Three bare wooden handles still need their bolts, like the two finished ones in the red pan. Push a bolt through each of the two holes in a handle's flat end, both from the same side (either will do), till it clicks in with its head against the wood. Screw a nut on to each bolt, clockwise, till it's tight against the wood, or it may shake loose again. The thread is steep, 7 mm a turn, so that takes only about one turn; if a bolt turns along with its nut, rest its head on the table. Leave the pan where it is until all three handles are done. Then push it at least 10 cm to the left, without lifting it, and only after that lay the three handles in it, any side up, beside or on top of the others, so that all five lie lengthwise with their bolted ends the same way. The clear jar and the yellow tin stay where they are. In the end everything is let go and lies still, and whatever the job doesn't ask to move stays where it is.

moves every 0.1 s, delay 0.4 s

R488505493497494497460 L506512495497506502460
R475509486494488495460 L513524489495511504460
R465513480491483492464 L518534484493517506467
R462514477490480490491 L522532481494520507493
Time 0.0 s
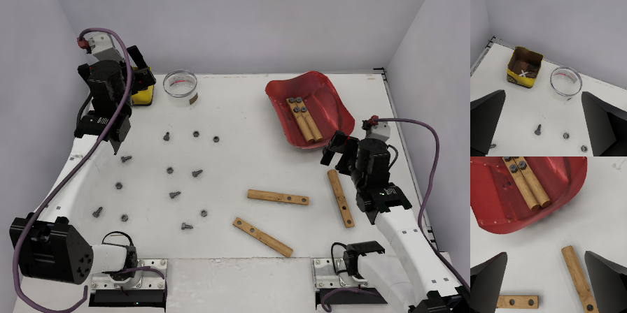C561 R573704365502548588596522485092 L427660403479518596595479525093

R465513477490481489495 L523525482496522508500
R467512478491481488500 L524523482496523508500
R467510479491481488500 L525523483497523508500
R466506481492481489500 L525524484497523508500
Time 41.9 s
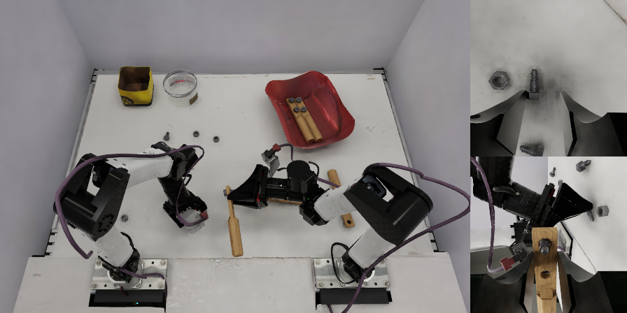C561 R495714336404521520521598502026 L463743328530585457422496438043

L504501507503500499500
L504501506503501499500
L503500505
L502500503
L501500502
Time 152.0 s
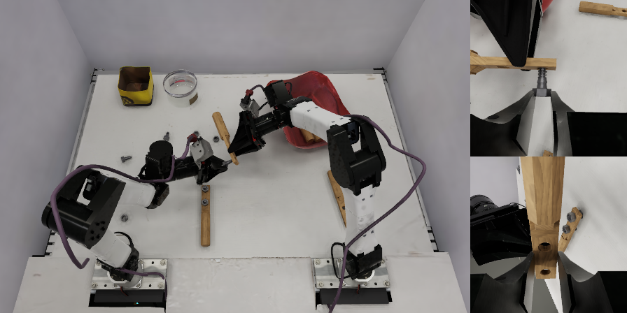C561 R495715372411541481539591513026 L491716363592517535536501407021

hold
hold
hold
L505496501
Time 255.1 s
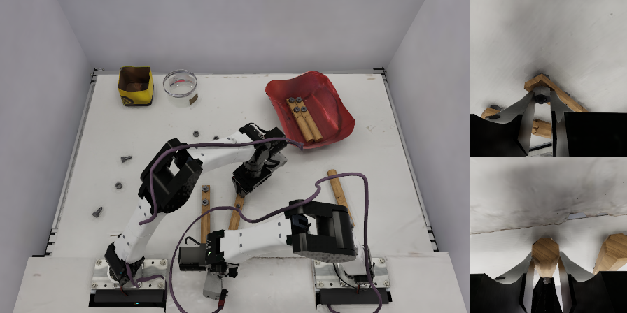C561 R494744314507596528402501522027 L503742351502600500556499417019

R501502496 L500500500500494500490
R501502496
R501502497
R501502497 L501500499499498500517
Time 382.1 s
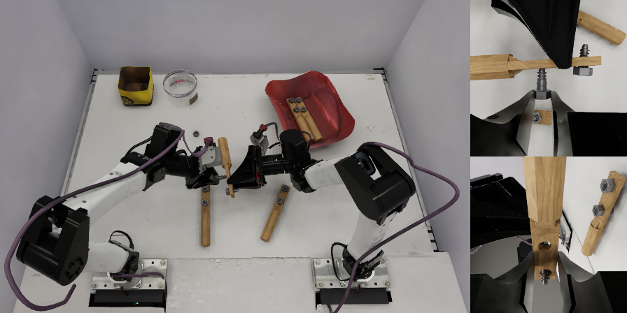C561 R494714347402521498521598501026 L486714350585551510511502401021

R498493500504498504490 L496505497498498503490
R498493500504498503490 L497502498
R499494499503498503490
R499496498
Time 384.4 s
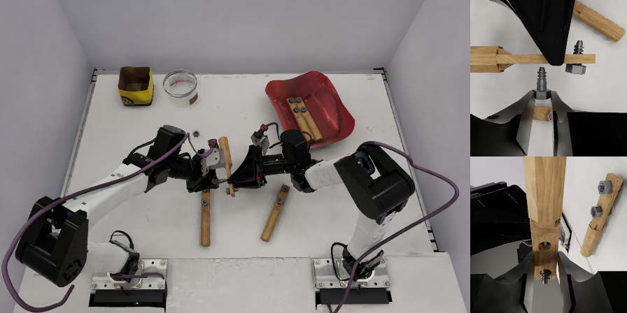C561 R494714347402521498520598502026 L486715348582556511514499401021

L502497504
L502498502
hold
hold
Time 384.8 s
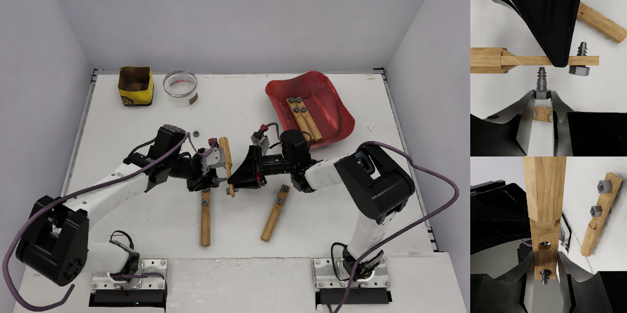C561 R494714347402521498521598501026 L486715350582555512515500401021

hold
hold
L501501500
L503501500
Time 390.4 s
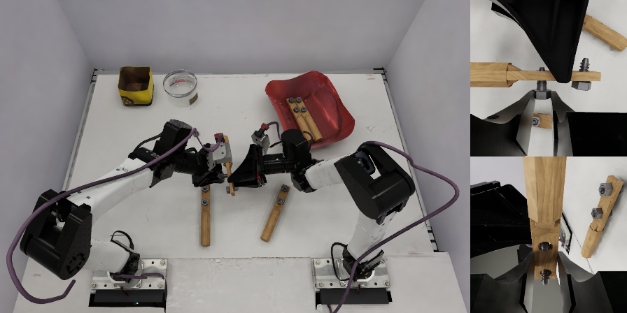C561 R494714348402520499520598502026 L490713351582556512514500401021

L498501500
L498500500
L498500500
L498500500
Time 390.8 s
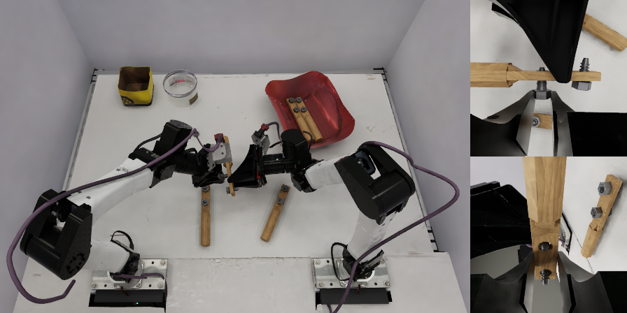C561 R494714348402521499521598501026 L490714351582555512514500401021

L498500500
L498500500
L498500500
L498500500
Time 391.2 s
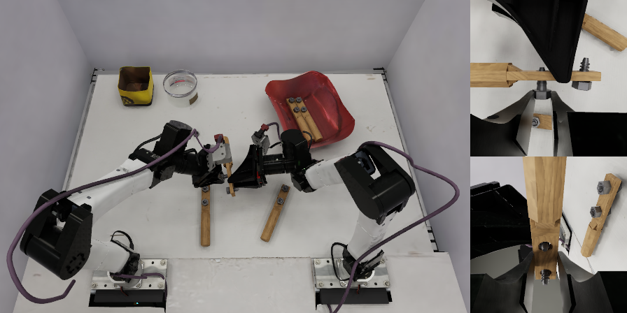C561 R494714348402521499521598501026 L490714351583555512514500401021

L498500500
L498500500
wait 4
L503502500
L508504500
L517502501
L524500502
L523500503
L524499504
L525496505
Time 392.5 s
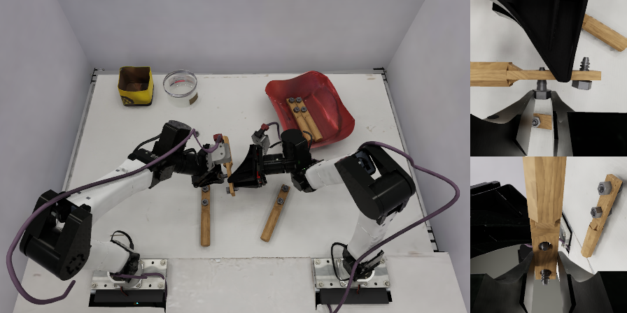C561 R494714348402521499521598501026 L490713351583555512515501401021

L522496505
R499498500 L520496503
R497497498 L518495501
R497497497502498501490 L514496500499502498490
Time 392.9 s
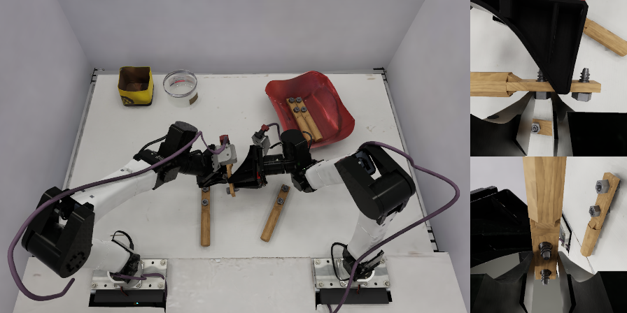C561 R495715348402522500522598499026 L493714352582556514516502401021

R497497497502498501490 L510496499499503498490
R497497497502498501490 L508497499499503498490
R497497497502498501490 L505498498499503498490
R498497498 L503498498499503498490
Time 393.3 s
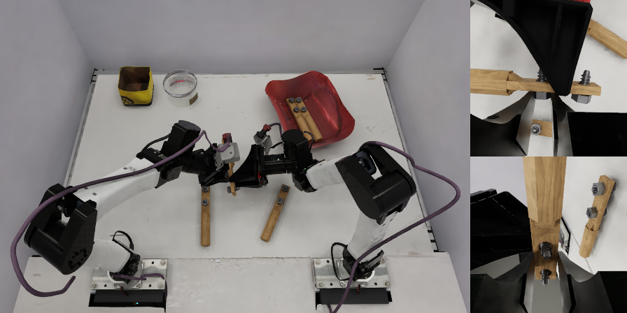C561 R495715349402522501522598499026 L494714353581557515517501401021

R498497498 L501499496499503498490
R499497499 L501499497500503498490
R500497499 L502500497500502498490
L503501498
L503502498
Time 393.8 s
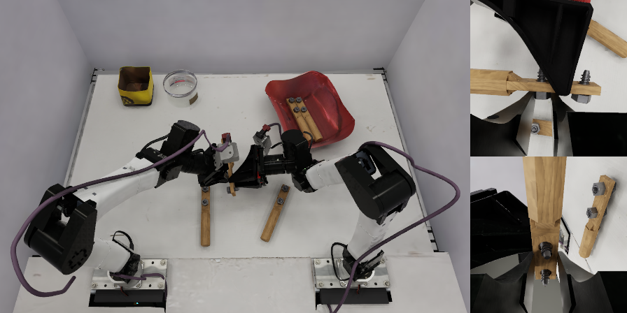C561 R495715348402522501522598500026 L493714352581557513517500401021

L504502499
L504502499
L504502499
R501499501 L503502500
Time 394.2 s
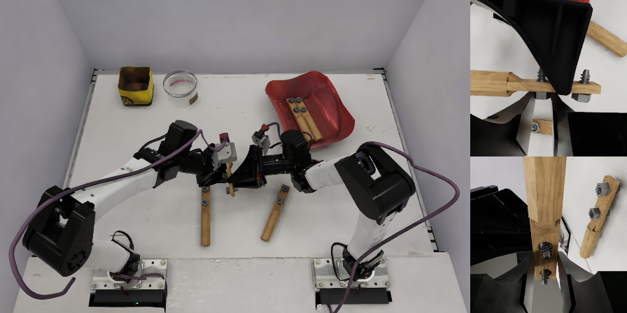C561 R494714348402521500521598502026 L493714352582556513516500401021

R501499502 L503501500
R501498502 L503501501
R501498502 L502501501
L502501501
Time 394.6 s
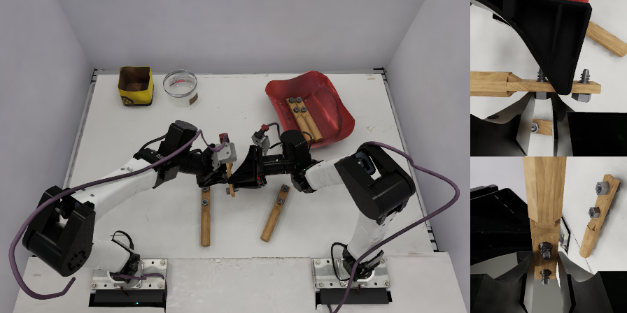C561 R494715347402521499521598502026 L493714352582555513516499401021

L501502500
hold
hold
hold
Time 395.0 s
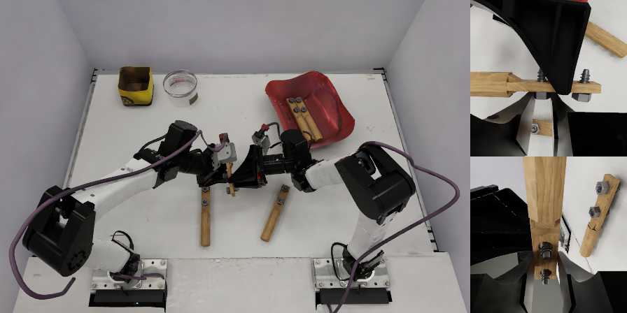C561 R495714348402521499521598501026 L493714352583555513515500401021

hold
L500500500500500501515
L500500500500500501515
L500500500500500501514
L498502499
L498502499
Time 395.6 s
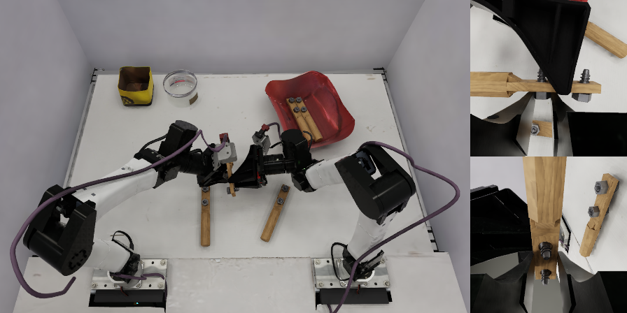C561 R495715348402522499522598500026 L493714352583555513515500401021

L498502499
L498502499
L485504496
L471507493
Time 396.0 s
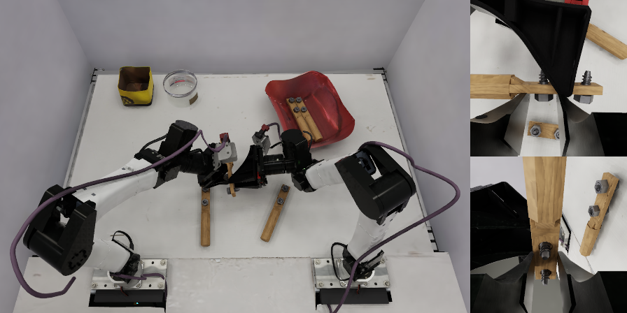C561 R495714348402522499522598500026 L494714352583554513515501401034

L459511492496495504508
L451514491492490506508
R499502500506494500490 L452516491488486509506
R500504499511488500490 L452519492484483511500
R500506498515482500490 L450522493482481513500
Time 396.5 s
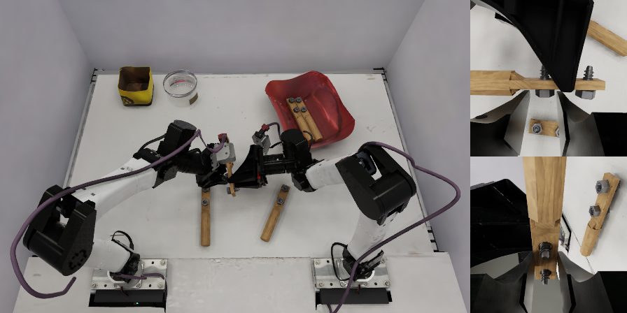C561 R495714348402521499521598500026 L489714353582555515516502401037

R503511495515478499490 L447522494482478514500
R506519491513476497490 L447519495482477514500
R509526488511476495490 L448516497483476514500
R511529486510476494490 L449513498483476514500
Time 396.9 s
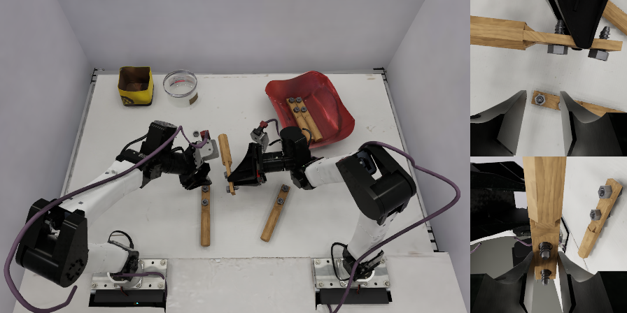C561 R493712349402520495519597513026 L477717354576561520529495404042

R513528484509475494490 L449512500483476514500
R513527483509475495490 L449513500483475514500
R514526481508474495490 L448516498482475515500
R515525477507474495490 L448517495481475515500
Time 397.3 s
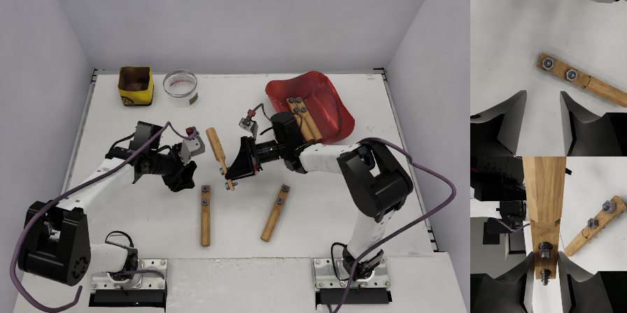C561 R492712351405524480515591538026 L463722354564573525549486414042

R515523474506474495490 L448515496481475515500
R515521473506474495490 L448514496482475514500
R515520474506475495490 L448513495482475514500
R515520476507476494490 L449513494482475514500
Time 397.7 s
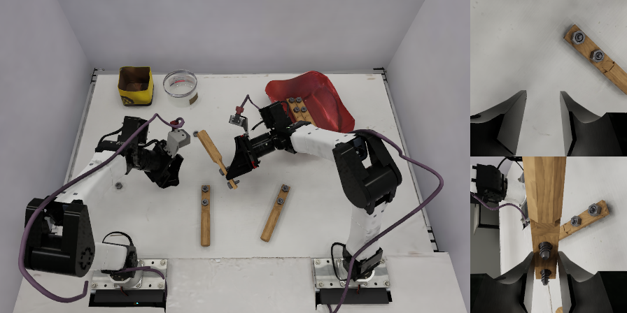C561 R492715353412533467508581558026 L450725357550583527567483428042

R517520477507476493490 L449513493482476515500
R517519478508477492490 L449512493482476515500
R517518480508477492490 L449512492482476515500
R517518480508477492490 L449511492482475515500
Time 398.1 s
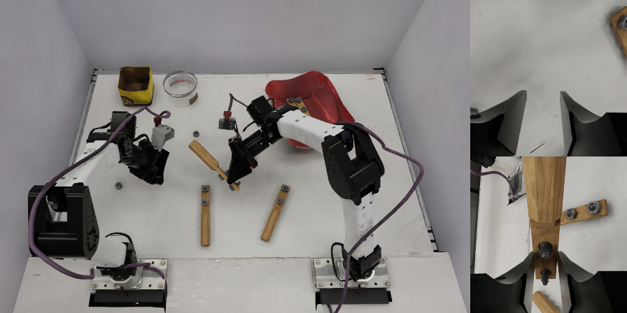C561 R492717351421541453493569572026 L436729359534591524583483447042

R517519481507477492490 L449510491481475515500
R517519482507477491490 L449510490481475514500
R517519483507477491490 L450510489481475514500
R518518483507477491490 L460515486484480512500
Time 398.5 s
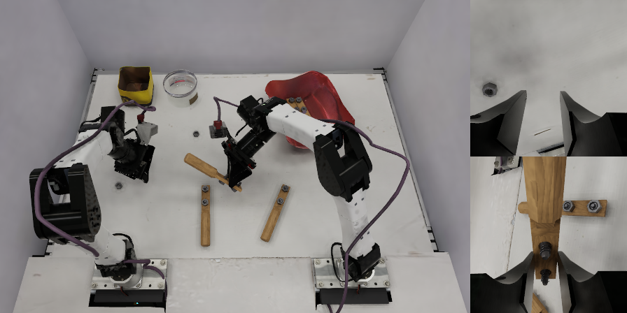C561 R493719349433552447478554581026 L422733361519597518594488467042

R518518483508478491490 L471519485487484510500
R519518483508478490490 L483514483490490507500
R519518484508478490490 L488508487493493505500
R519516485509478490490 L491502488495495504500
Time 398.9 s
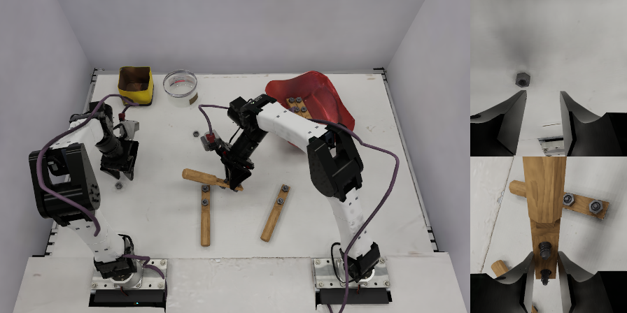C561 R493722349446563444460539583026 L409737363506600508599495489042

R518514487509478491490 L492501489496495503500
R519513487510478490490 L493501488496496503500
R519512487511478491490 L493501489496496503500
R520510488511478491490 L494501489496496502500
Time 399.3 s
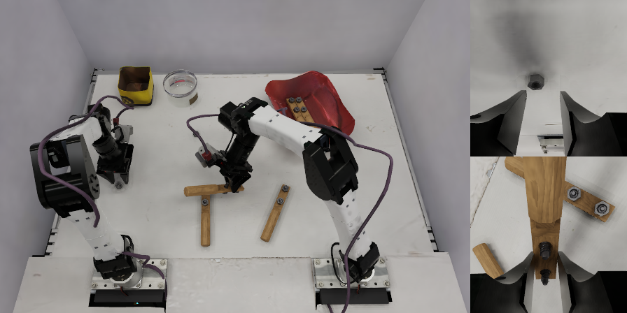C561 R494725347459574446444526579026 L406740361502600502600498494042

R521509488512479492490 L497501491497497502500
R522508489513479492490 L499501492497499501500
R522508489513479492490 L501501493
R520508491514478492490 L502501494
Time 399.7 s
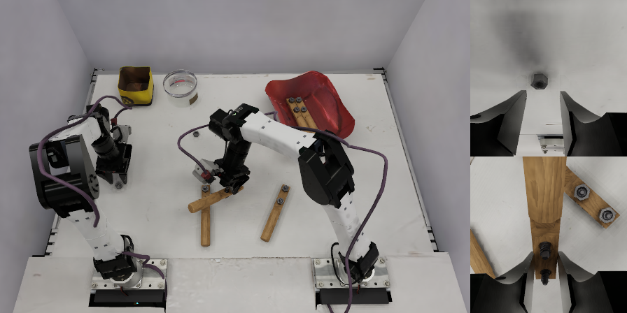C561 R494728346473584452429516569026 L405740361500600502600500496042

R519510491514478492490 L502500495
R520511492514478492490 L502500496
R521511493514478492490 L502499498
R520511495515479492490
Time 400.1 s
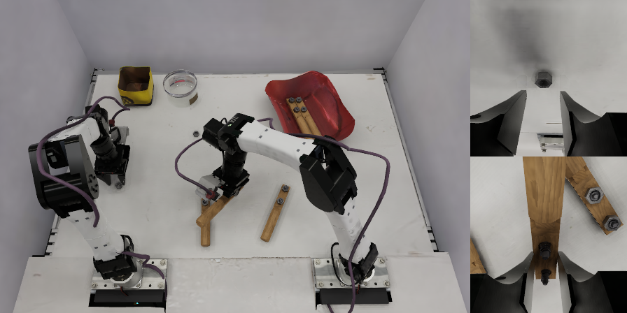C561 R494730346482591464416506555026 L404741360499600501600501498042

R520511496515479492490
R519516495511484492490
R519521495506489492490
R519524496502495492490
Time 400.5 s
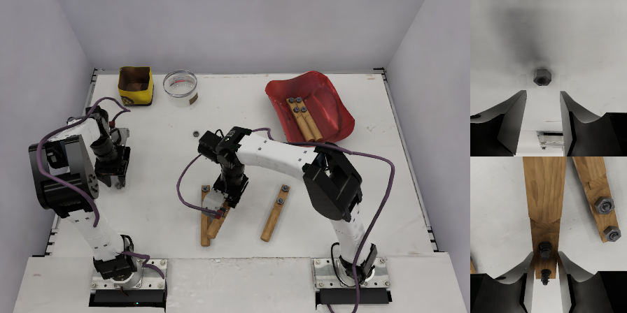C561 R495732345490597477407499536026 L404741359500600499600500498042

R519525495500498492490
R519525493498499492490
R520522491496499492490
R521522489496499491490
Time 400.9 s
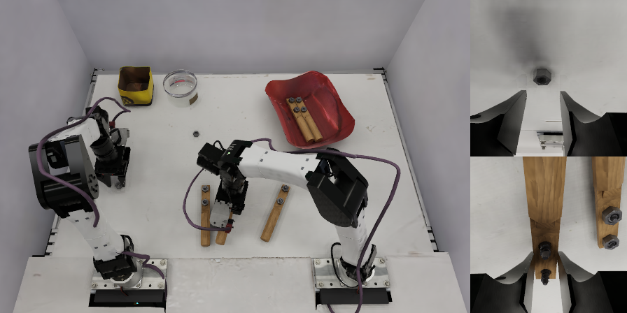C561 R495735345493599488403496523026 L404741359500600499600500498042

R522523489495500490490
R523526488495500490490
R523527488494500489490
R524529487494500489490
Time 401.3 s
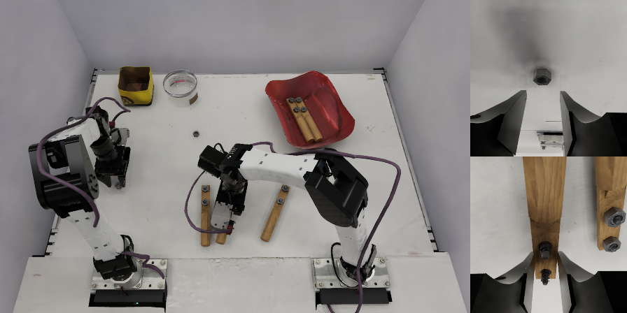C561 R494737346491599491403493522026 L404741359500600499600500498042

R524527487494500489490
R525526486494500488490
R526524486493500488490
R526523486493500488490
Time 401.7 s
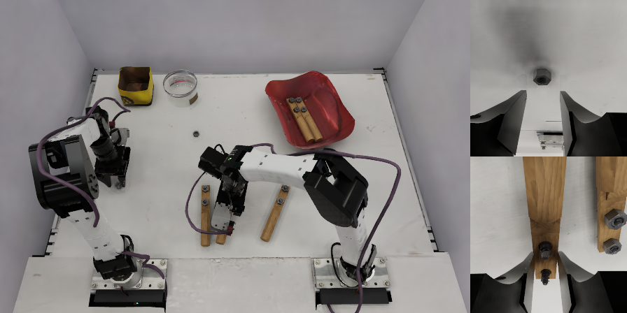C561 R494738346490599492403492522026 L404741359500600499600500498042

R526523486493500488490
R526523486493500488490
R524521487494500489490
R519514490495500491490
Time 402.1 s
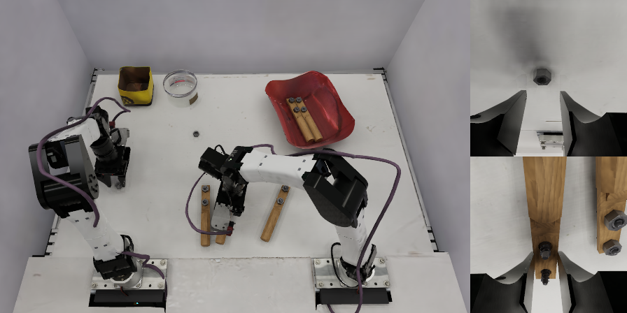C561 R494739346489599492403491521026 L404741359500600499600500498042

R513505494497500494490
R512504494497501495490
R512504494497501495490
R512504494497501495490 L500500501500491500500
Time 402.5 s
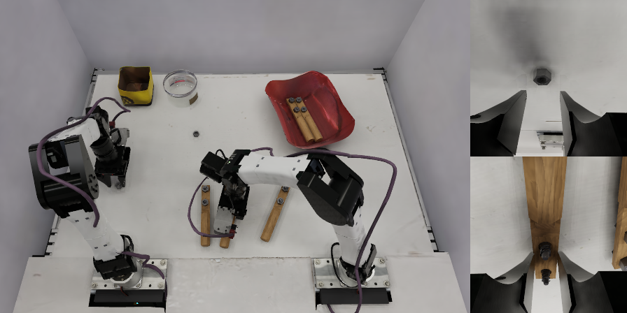C561 R497743344495599489402497521026 L404741359500600499600500498042

R512504494497501495490 L500500501500483500500
R512504494497501495490 L500500502500475500500
R512504494497501495490 L499499502501471500500
R512504494497501495490 L498499503501468500500
R512504494497501495490 L498499503500467500500
R512504494497501495490 L499499504500467500500
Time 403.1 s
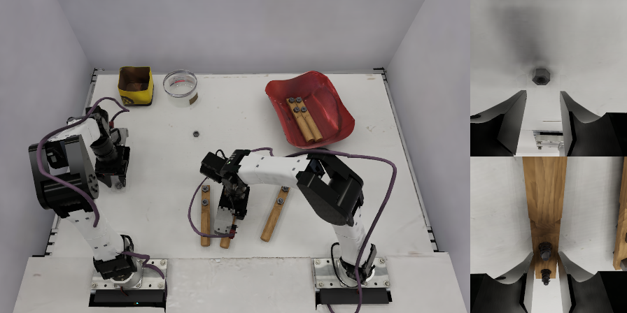C561 R497743344495599489402497521026 L405741359500600499600500506042

R512504494497501495490 L499499505501467500500
R512504494497501495490 L499499505501475500500
R512504494497501495490 L498499505501483500500
R512504494497501495490 L499499504501490500500
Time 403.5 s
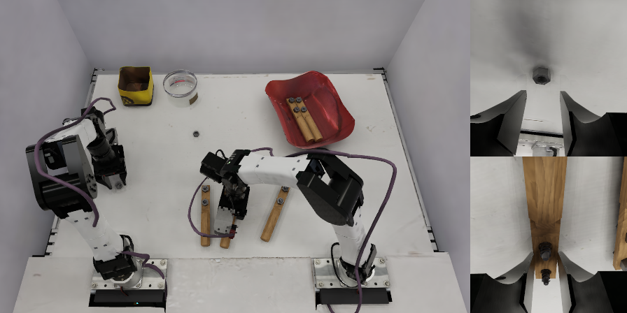C561 R497743344495599489402497521026 L404741358500600499594501533042

R512504494497501495490 L498499504501494500500
R511504494497501495490 L498499504501496500500
R511504494497501495490 L498499504501496500500
R511504495498500495490 L498499504
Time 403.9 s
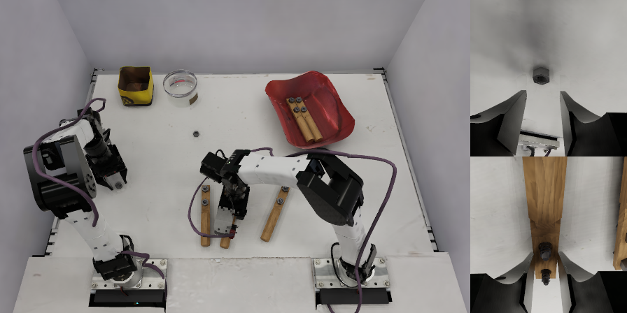C561 R497743344495599489402497521026 L405741358499600499587501550042

R511504495498500495490 L498499504
R511504495497500495490 L498499504
R510504495498501495490 L499499503
R510504495498501496490 L499500502
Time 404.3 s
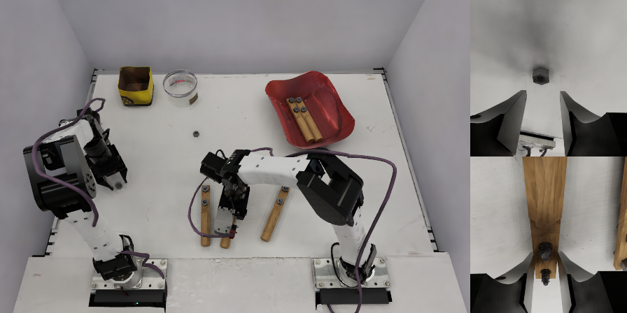C561 R497743344495599489402498521026 L404741358499600499585501553042

R510504495498501496490
R509504495498501496490
R508504496498500496490
R506503496498501497490
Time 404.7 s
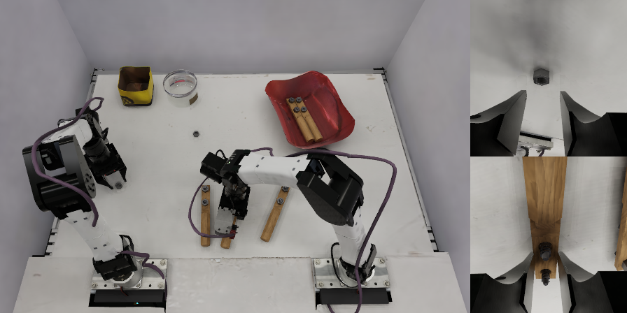C561 R498743344496599489402498521026 L404740359499600499584501554042

R504503497
R502503498
R501503498
R501503498
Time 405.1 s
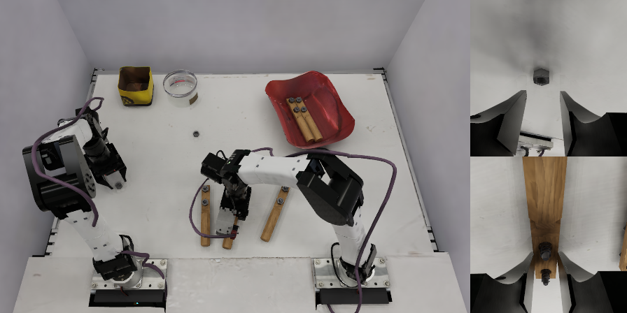C561 R499743344498599488402501521026 L404740359499600499584501554042

R501503498499501500520
R501503498499501500520
R501503498499501500519
R494498503
R491495504501501504500
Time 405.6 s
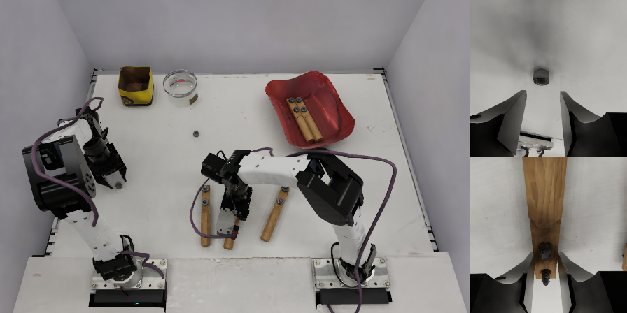C561 R500743344499599488402501521026 L404740359499600499584501554042

R491495504501501504500
R491495504501500504500
R489483506501501504500 L500505500500502500500
R486470508501501504500 L499510500500503500500
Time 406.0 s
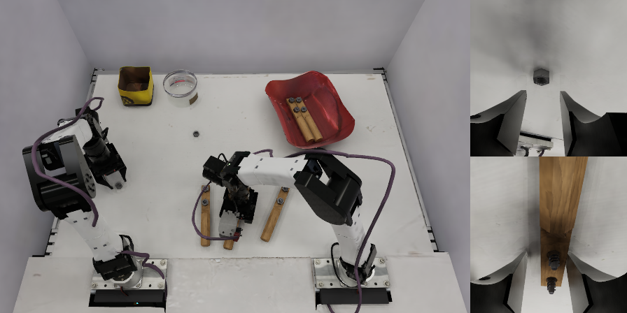C561 R502745342503599485402506521045 L404740359499600499584501554042

R483461502503500504500 L499514499
R475455499507500506500 L500518498
R473462487512500506500 L501519496
R471466477517499505500 L502521493
R470468474521500507500 L503517491497501499500
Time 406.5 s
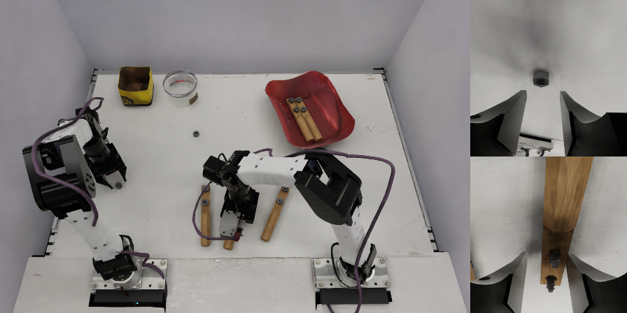C561 R503743341506598484403509521045 L404741360499600500585501553042

R473472474523501507500 L503513492497501499500
R474476477523503508500 L502509492
R472477481523504510500 L502507492
R472478490519504511500 L502506492
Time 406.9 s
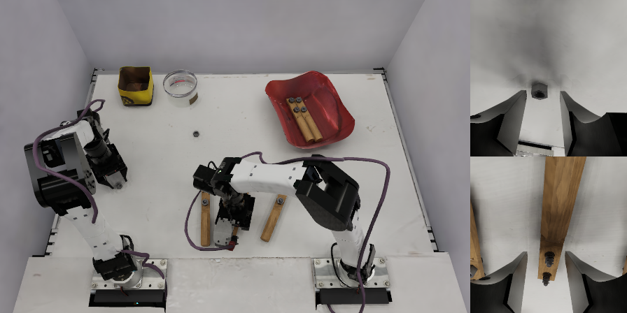C561 R500739332512599491402513518045 L403745361499600501585501553042

R473478492517504512500 L503506492
R474479495515504512500 L503505492
R474480494514503512500 L502504493
R473482492512502512500 L501503495
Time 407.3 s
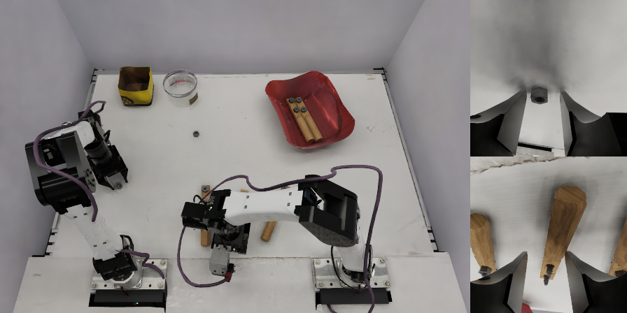C561 R498738320517598507403515517045 L403746361499600501585501553042

R475484496510502511500 L502503496
R476488499508502511500 L502502496
R476492501506501511500 L502502496
R476495501506501510500 L502502496
